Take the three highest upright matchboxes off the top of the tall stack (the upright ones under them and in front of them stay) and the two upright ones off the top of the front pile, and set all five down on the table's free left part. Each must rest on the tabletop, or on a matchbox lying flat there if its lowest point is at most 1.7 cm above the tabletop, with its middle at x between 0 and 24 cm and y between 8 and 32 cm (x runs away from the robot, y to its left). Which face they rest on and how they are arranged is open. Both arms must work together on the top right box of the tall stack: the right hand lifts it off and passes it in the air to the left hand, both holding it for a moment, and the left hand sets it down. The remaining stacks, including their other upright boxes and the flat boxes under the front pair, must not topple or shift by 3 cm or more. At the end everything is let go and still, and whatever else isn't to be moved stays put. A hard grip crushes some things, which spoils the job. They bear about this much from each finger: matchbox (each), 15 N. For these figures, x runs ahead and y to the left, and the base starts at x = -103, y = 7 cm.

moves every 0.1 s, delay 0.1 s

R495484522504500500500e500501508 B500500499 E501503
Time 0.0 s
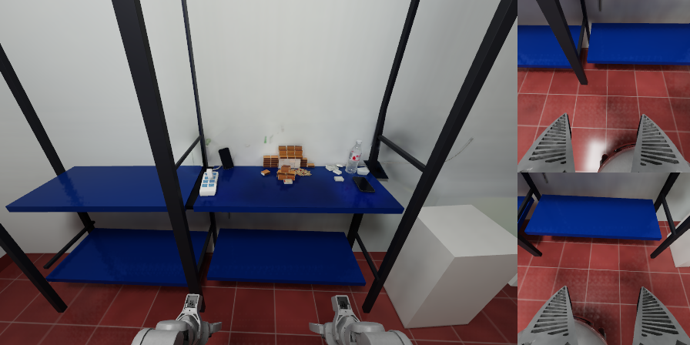C530 R563716347500587549600499500119e552610230 L450716348500587549600501498119e437610230 E500530

R484441578514498501500e499502529
R468382637526496502500e498501555
R477409600519497502500e498500542
R474383602522497501500e498496549
R481418567515498501500e499496534
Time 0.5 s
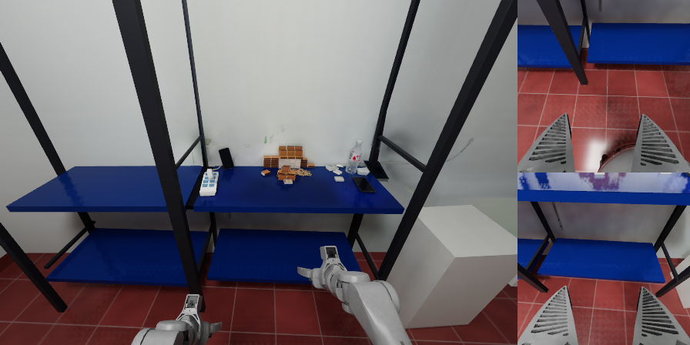C530 R554681387497571570600501504119e551610245 L450716348500587549600501498119e437610231 E500530

R474378584521497502500e499492546
R470358583524497501500e499488551
R479395556518498500500e499491535
R490440528510499500500e500494520
R494472512504499500500e500496510
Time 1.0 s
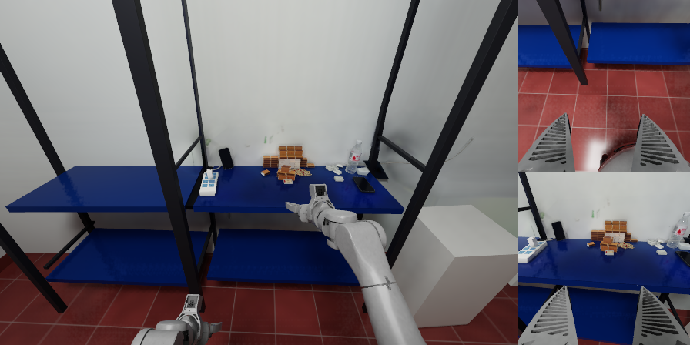C530 R543630420493546588600500508119e551607263 L450716347500587549600501498119e437610231 E500530

R496485506
R498497501
R498498500
R498498500
R498498500
R498498500
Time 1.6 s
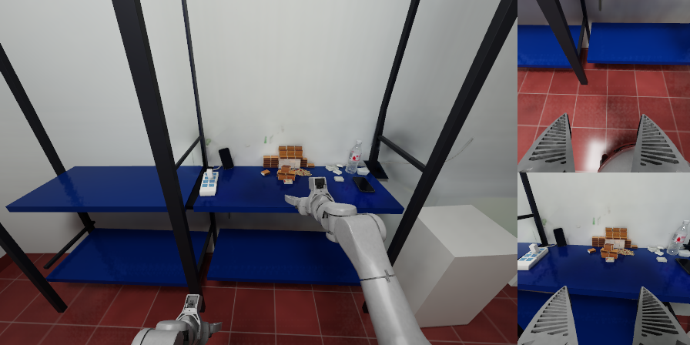C530 R543625422493544589600500508119e551606266 L450716347500587549600501498119e437610231 E500530

hold
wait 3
L502493509502500500500e500500503
L507477533506499501500e501501512
L514453564512498501500e502502526
L519428589517498502500e502502537
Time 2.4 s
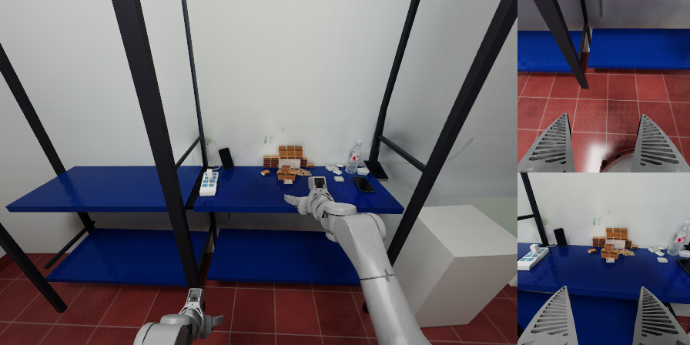C530 R542625422492544589600500509119e551606266 L452711356499584554600502499119e438610235 E500530

L523408600520497502500e503500546
L526391602522496501500e503497551
L526381595522495501500e503493553
L525379582521495501500e503490552
L523385566519496500500e503488547
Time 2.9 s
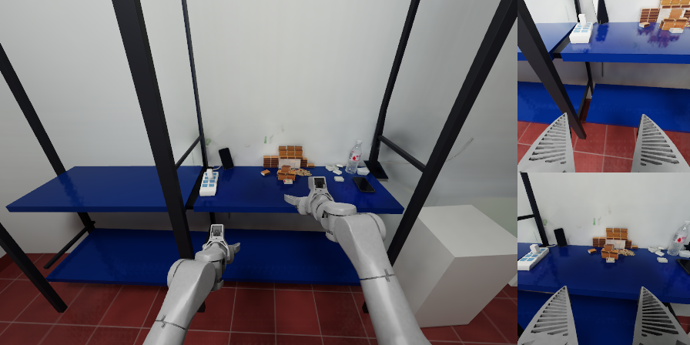C530 R542625422492544589600500509119e551606266 L465663401492562578600503507119e440609257 E500530

L519400549516497499500e502487539
L515422533512497499500e501489530
L509451518508498500500e501492518
L504477508504500500500e500497507
L501493502
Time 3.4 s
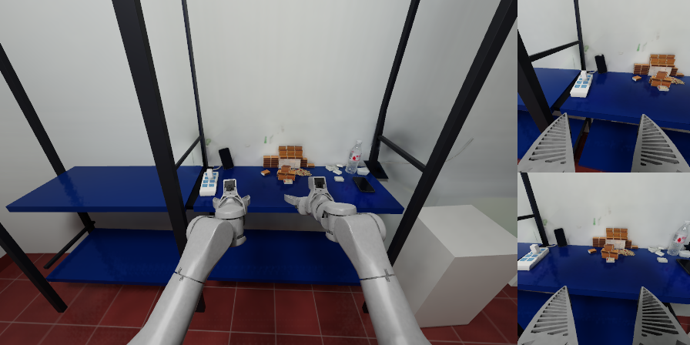C530 R542625422492544589600500509119e551606266 L473626419489544589599500513119e441604273 E500530

L500498500
hold
hold
hold
hold
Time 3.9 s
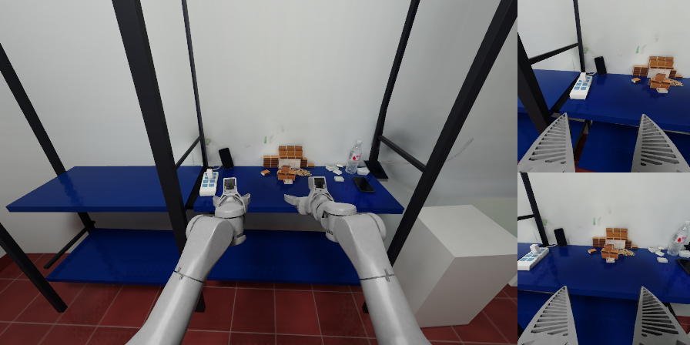C530 R542625422492544589600500509119e551606266 L473625419489544589599500512119e441604274 E500530

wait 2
B505500499
B510499498
B515498498
B519498497
B521497497
B521497497
B521497497
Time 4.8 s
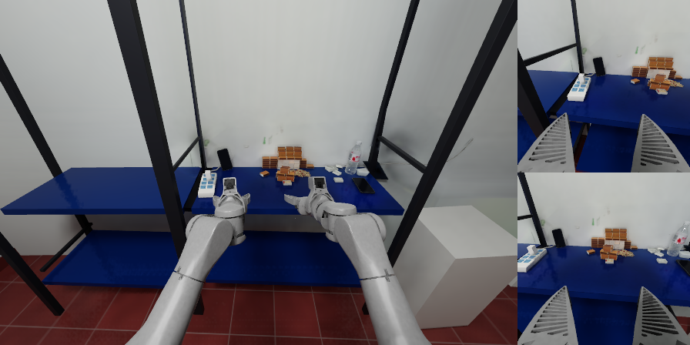C530 R543624425492544589600500508119e551605268 L473624422489544589599500512119e441603276 E500530

B521497497
B521497497
B521496497
B522496497
B522496497
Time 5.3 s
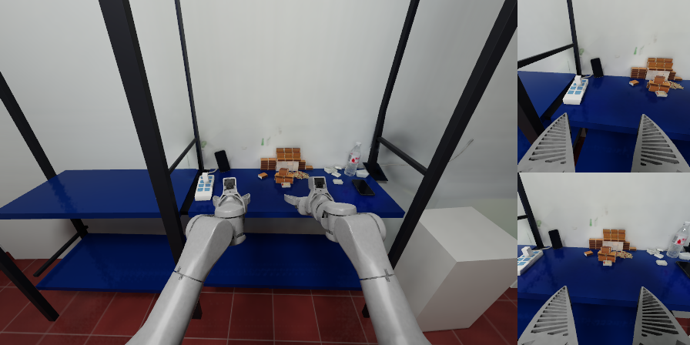C529 R544624424491544589599500510119e554605268 L474623421488544589599500514119e445603274 E500530

B522496497
B522496497
B521497497
B521497498
B521497497
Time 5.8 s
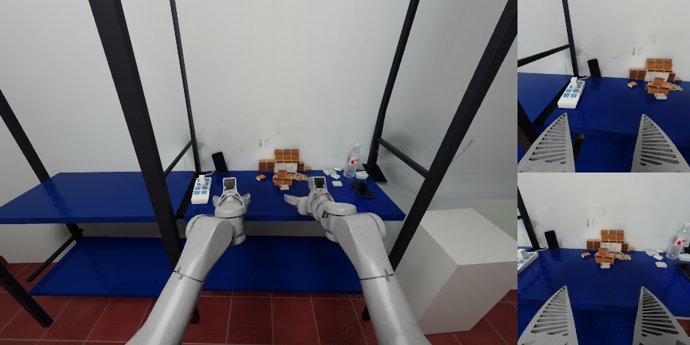C530 R543625421492544589600500509119e552606265 L474625418488544589599500513119e443605271 E500530

B521496497
B521496497
B522496497
B522496497
B522497497
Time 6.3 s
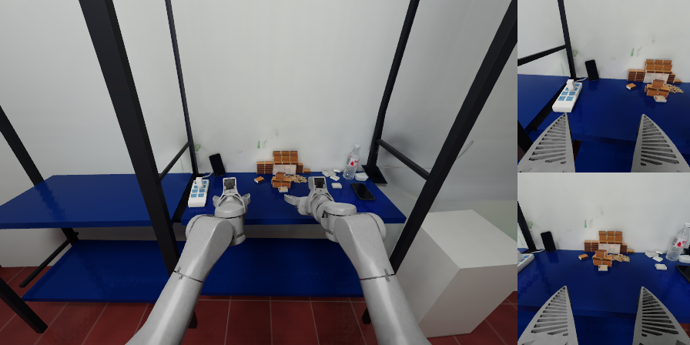C529 R543623422492544589600500509119e551604266 L473622420489544589599500512119e441602274 E500530

B522497497
B521497497
B521496497
B521496497
B521496497
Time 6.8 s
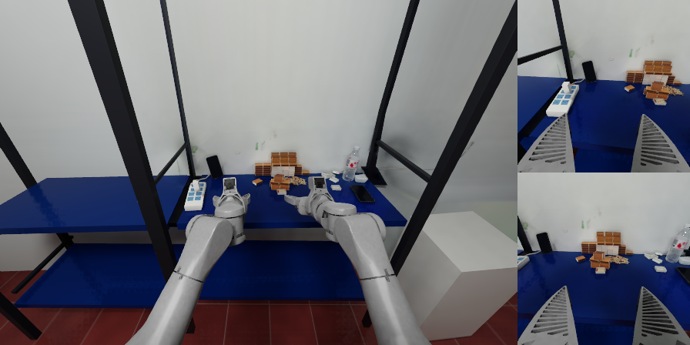C529 R543625425491544589600500510119e553606269 L474624422488544589599500513119e444604275 E500530

B522496497
B522497497
B522497498
B522497498
B521496497
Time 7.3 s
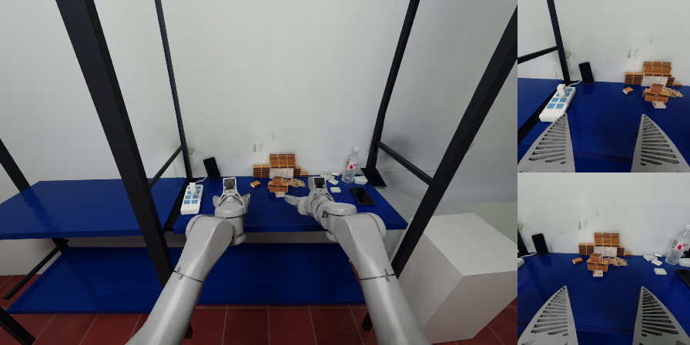C530 R546623423492544589600500509119e555604267 L477623420488544589599500513119e446602273 E500530

B521496497
B521496497
B521496497
B522497497
B522497497
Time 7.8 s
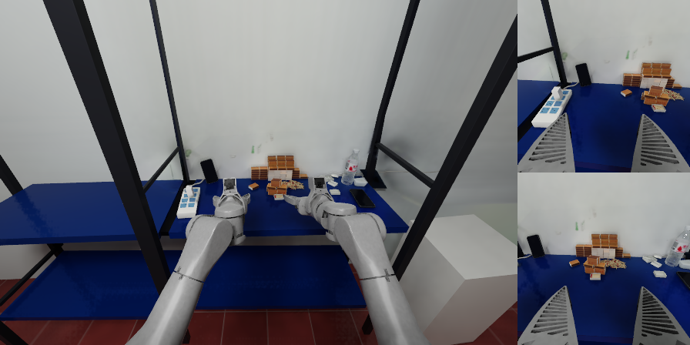C529 R545624424492544589600500509119e554605268 L475623421489544589599500513119e444603275 E500530

B522497497
B522497497
B521496497
B521496497
B521496497
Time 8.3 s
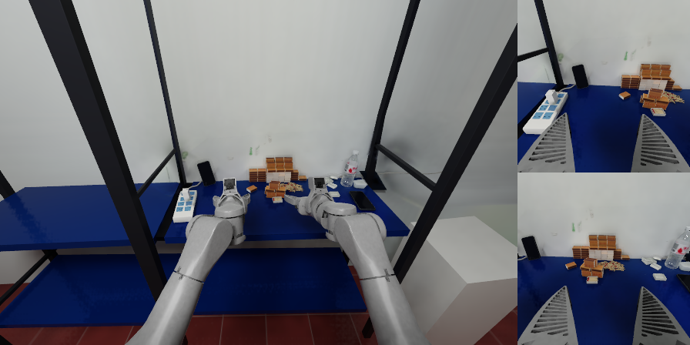C530 R543624424492544589600500509119e552606268 L474624421488544589599500513119e443604274 E500530

B521496497
B522497497
B522497497
B522497497
B522496497
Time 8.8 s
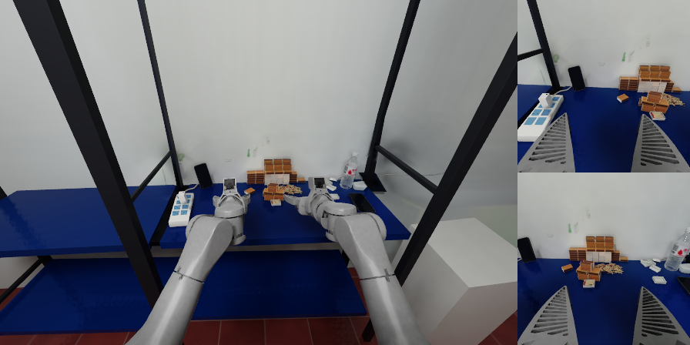C531 R540627417493544589600500508119e547608261 L470627415489544589599500512119e438606268 E500530

B521496497
B521496497
B521496497
B521497498
B522497498
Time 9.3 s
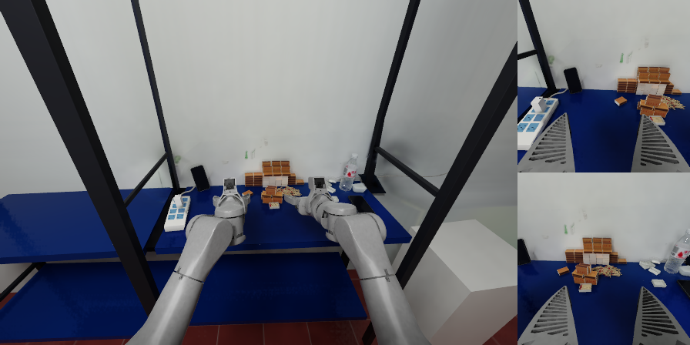C530 R545627421493544589600500508119e552608265 L475626419489544589599500512119e443606273 E500530

B522497497
B522497497
B522496497
B521496497
B521496497
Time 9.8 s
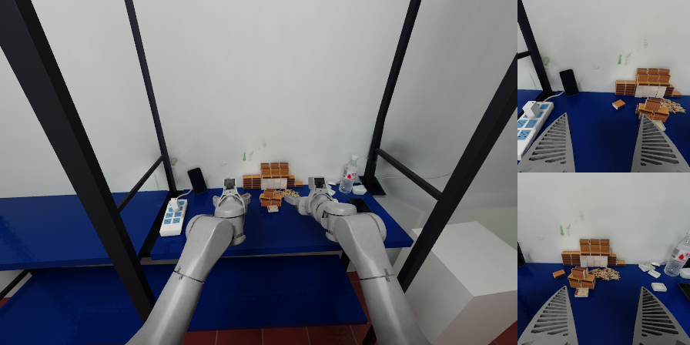C529 R544622420492544589600500508119e552603264 L475621417489544589599500512119e442601271 E500530

B521496497
B521497497
B521497497
B522497497
B522497497
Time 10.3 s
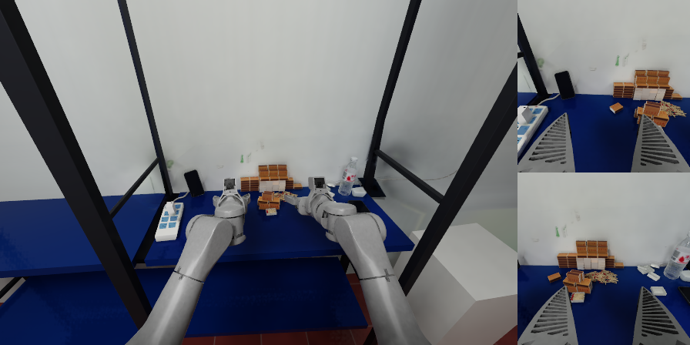C530 R544626423492544589600500509119e553608267 L475626420489544589599500512119e443606274 E500530

B522496497
B522496497
B521496497
B521496497
B521497497
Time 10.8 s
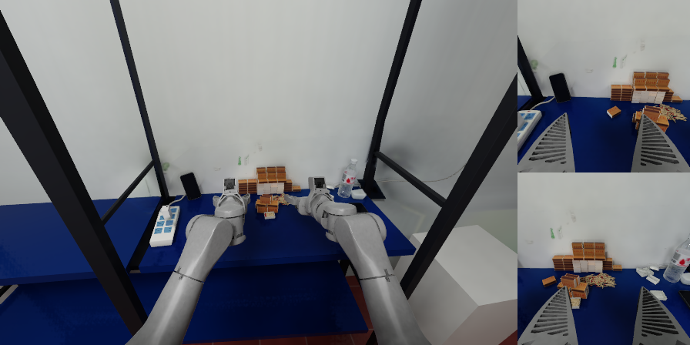C529 R542622422492544589600500508119e550604265 L473622419489544589599500512119e440602273 E500530

B521497497
B522497497
B522497498
B522496497
B522496497
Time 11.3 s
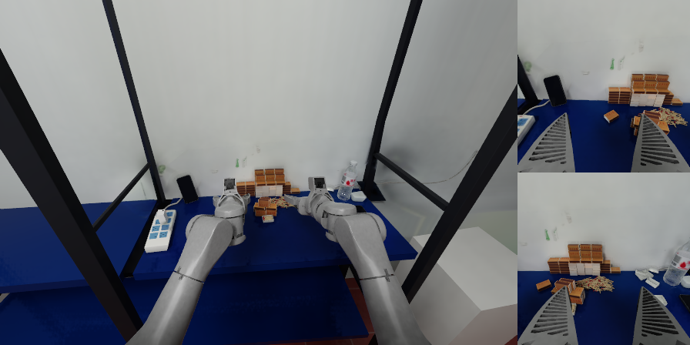C529 R544625423493544589600500508119e552607267 L475625421489544589599500512119e442605275 E500530

B522496497
B521496497
B521497497
B521497497
B521497497
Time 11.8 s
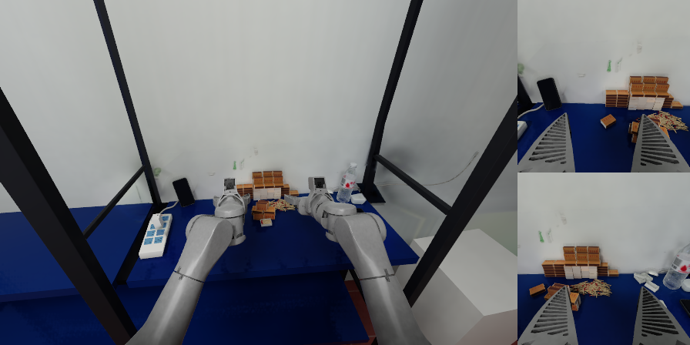C530 R543624417492544589600500508119e551605261 L474623415489544589599500512119e442603269 E500530

B522497497
B522496497
B522496498
B522496498
B522496497
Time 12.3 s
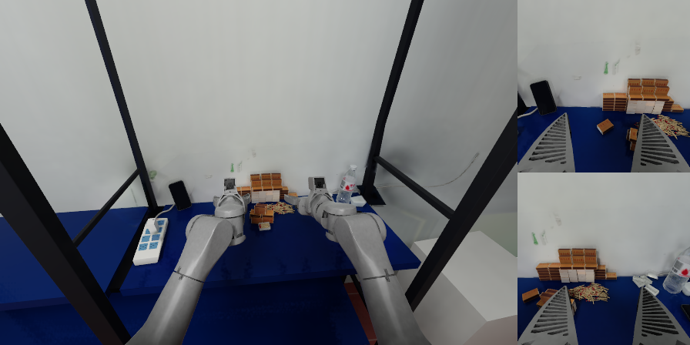C529 R544623422492544589600500509119e552604266 L474622419489544589599500512119e443602273 E500530

B521497497
B521497497
B521497497
B521497497
B522496497
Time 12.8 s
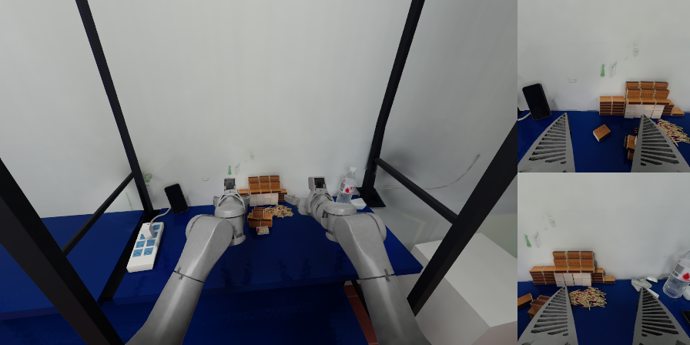C529 R542625423492544589600500509119e551606267 L473625421489544589599500513119e442604274 E500530

B522496497
B522496497
B522496497
B522497497
B522497497
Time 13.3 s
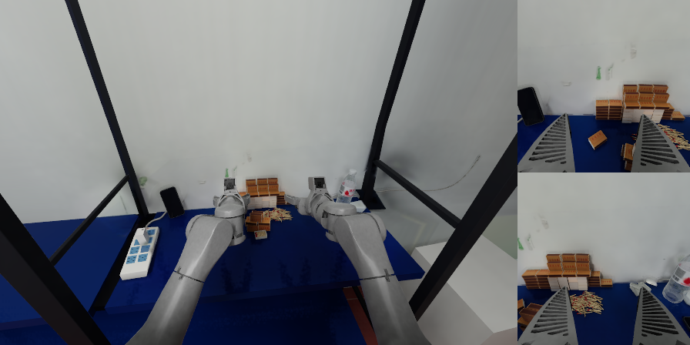C530 R543624422492544589600500509119e551605266 L473624420489544589599500512119e442603273 E500530

B521497497
B521497497
B521497497
B521496497
B522496497
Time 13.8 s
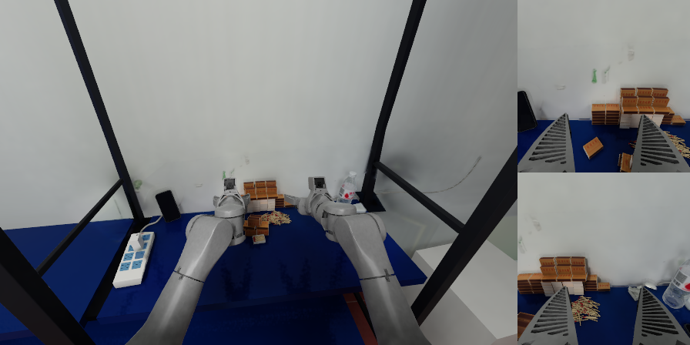C529 R543623422491544589600500510119e553604266 L474622419488544589599500513119e443602272 E500530

B522496498
B522497497
B522497497
B522497497
B521497497
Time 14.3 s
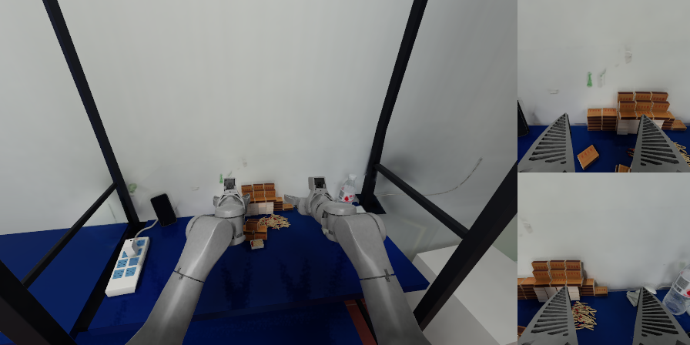C529 R545623423493544589600500508119e553604267 L476623421489544589599500512119e444602275 E500530

B521496497
B521496497
B521496497
B522497497
B522497497
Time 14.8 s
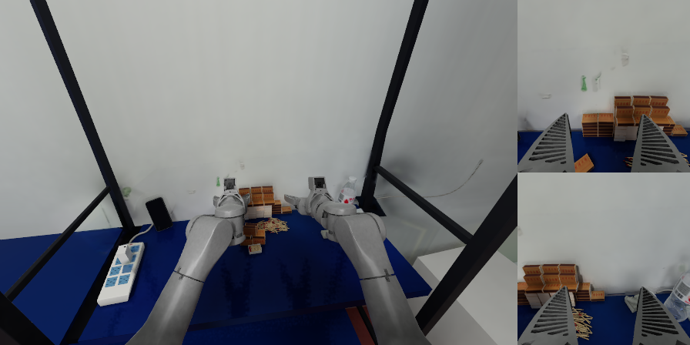C530 R543626423492544589600500509119e552607266 L474625420489544589599500512119e442605274 E500530

B522497497
B522497497
B517497498
B511498499
B507498500
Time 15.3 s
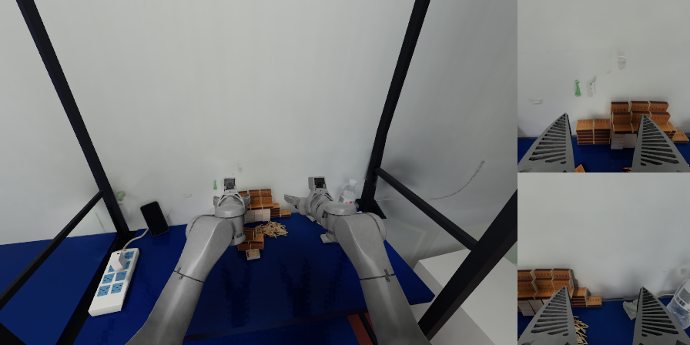C530 R543625424492544589600500509119e551606268 L473624421489544589599500512119e441604275 E500530

hold
hold
hold
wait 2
L503506493501501501500e495502493
L510522475502504502500e481506476
